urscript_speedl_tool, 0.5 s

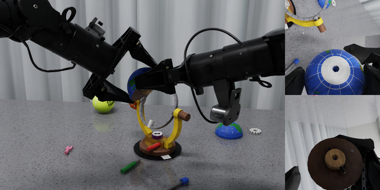R 26 172 596, -84 31 45, -51 -15 -85, 86. L -3 180 607, 76 56 33, 61 -79 -4, 73. Camera 391, 0 32 95, 100 0 0

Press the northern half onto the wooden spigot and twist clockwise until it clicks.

speedl(in_tool([0.045, -0.022, -0.029, -0.01, 0.28, -0.44]), a=5) # right
rq_move(35) # right
speedl(in_tool([0.001, 0.002, -0.001, 0.00, 0.00, -0.01]), a=5) # left
rq_move(170) # left
